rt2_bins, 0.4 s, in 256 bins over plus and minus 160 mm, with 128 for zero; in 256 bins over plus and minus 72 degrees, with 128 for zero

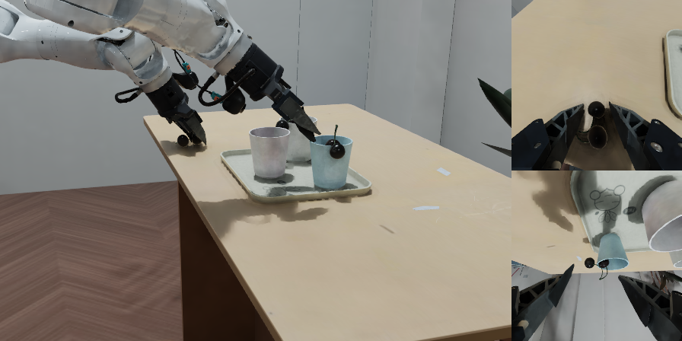R 601 -119 125, 73 -12 -67, 17 98 1, 76. L 472 270 15, 54 16 -83, 28 -96 0, 41. Camera 226 -1165 387, 25 92 -30, 97 -26 0

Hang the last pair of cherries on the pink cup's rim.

0 126 121 131 128 128 129 14 123 127 136 128 128 128 117
